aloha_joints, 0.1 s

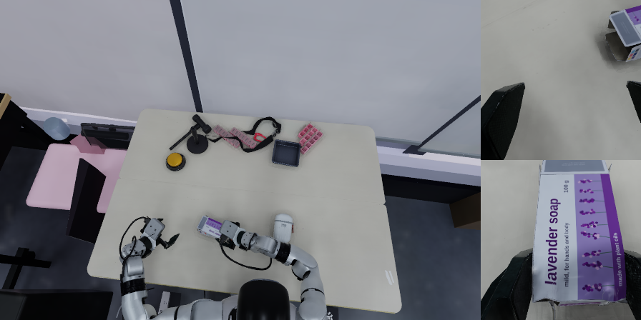R joints -58 -12 57 3 53 48 -5, 262 137 38, 26 75 -61, 94 -35 -3, 58. L joints 16 75 24 9 -44 19 -58, 253 323 97, 62 -46 -64, -58 -81 1, 81. Camera 71 57 1116, 42 2 -91, 6 -100 0
[0.286, 1.308, 0.421, 0.152, -0.761, 0.334, -1.020, 0.98, -1.011, -0.206, 0.991, 0.053, 0.923, 0.833, -0.096, 0.71]

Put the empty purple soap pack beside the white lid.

[0.286, 1.308, 0.421, 0.152, -0.761, 0.334, -1.020, 0.99, -1.037, -0.128, 1.020, 0.147, 0.877, 0.782, -0.082, 0.21]
